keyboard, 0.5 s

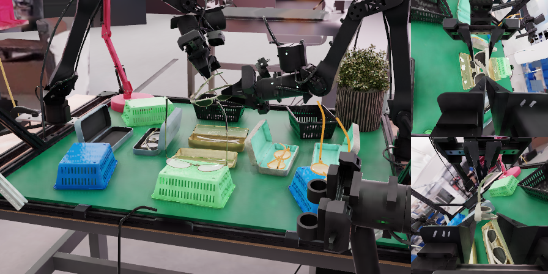R 59 359 1256, -94 22 26, 34 61 71, 37. L 6 317 1306, 32 63 -71, -34 -62 -70, 0. Camera 485, 0 35 94, 100 0 0

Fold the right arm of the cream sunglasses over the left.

R> d1 w1 x37 L> d28 f18 s29
